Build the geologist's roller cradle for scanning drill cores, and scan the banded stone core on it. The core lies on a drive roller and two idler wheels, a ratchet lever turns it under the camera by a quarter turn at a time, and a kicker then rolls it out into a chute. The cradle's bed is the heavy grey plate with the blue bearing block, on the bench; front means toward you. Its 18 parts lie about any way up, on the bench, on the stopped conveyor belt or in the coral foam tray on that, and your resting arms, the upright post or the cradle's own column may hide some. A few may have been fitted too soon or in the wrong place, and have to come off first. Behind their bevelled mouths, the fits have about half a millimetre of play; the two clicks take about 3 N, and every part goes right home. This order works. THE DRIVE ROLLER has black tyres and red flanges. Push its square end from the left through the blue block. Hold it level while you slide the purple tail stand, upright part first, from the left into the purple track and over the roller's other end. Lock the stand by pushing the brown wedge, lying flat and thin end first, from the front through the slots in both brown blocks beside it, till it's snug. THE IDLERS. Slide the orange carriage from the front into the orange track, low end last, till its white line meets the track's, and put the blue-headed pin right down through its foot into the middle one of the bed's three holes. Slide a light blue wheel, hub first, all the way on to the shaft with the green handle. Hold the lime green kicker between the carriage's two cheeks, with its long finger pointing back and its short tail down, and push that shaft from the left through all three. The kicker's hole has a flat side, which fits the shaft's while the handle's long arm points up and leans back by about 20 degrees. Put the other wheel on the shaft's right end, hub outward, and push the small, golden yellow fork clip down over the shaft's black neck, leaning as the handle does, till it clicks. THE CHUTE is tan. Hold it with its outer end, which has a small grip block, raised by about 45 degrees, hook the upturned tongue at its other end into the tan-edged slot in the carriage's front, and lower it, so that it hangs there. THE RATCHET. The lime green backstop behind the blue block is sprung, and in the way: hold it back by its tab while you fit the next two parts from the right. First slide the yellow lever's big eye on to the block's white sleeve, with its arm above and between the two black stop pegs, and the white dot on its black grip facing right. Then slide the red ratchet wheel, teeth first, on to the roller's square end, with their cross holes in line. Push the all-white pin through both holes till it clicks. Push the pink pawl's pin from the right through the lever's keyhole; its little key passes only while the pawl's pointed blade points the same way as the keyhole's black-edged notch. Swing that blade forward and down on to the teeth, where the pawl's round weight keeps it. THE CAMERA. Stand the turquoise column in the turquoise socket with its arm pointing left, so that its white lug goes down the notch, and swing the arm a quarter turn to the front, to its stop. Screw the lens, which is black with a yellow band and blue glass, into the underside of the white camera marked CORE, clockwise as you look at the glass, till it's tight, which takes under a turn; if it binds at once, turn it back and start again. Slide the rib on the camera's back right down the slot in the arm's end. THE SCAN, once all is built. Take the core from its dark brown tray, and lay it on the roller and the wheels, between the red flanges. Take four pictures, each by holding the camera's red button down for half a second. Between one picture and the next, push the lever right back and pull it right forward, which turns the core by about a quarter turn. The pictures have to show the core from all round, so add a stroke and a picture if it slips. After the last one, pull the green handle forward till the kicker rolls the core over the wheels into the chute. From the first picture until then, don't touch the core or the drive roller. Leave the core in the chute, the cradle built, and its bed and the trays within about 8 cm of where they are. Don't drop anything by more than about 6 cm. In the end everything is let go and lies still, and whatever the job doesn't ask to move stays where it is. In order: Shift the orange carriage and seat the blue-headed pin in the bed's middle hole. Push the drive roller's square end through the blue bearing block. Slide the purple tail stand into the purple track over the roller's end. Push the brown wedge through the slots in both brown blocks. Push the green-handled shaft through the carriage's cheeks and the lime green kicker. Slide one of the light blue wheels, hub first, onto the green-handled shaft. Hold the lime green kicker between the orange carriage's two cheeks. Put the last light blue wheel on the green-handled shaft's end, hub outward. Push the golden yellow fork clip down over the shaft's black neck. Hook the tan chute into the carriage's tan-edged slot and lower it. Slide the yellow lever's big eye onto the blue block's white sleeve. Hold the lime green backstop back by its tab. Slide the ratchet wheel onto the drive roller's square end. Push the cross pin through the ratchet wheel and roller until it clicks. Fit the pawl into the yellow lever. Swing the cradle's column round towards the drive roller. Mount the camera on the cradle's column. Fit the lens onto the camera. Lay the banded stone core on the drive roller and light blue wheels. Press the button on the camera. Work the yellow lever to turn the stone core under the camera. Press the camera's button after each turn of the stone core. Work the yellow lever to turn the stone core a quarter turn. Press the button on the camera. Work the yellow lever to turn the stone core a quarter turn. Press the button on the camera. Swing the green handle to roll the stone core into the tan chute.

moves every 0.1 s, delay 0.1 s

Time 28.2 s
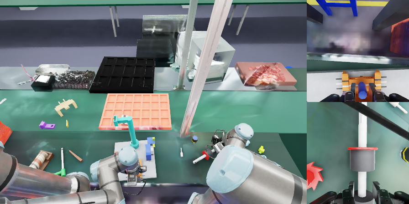C547 R596735372489597520452477584036 L475735336499599512400500494027

R498505500
R498505500
R499504500
R499504500
R499504500
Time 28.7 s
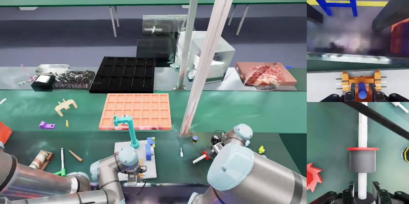C547 R596736372489597520452477584036 L475735336499599512400500494027

R499504501
R498504501
R498504501
R498504500
R499504500
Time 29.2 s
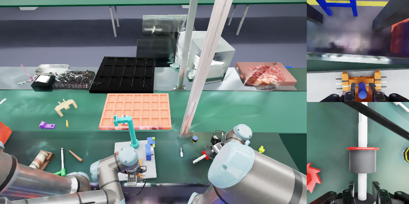C547 R595737372489597521452477584036 L475735336499599512400500494027

R499504500
R499503500
R499502500500500501464
R499501499500500501464
R499501499500500501464
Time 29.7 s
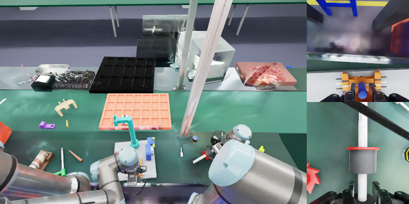C547 R595738372489597521452477584029 L475735336499599512400500494027

hold
R500501499500500500478
R500501499500500500484
R500501499500500500484
R500501499500500500484
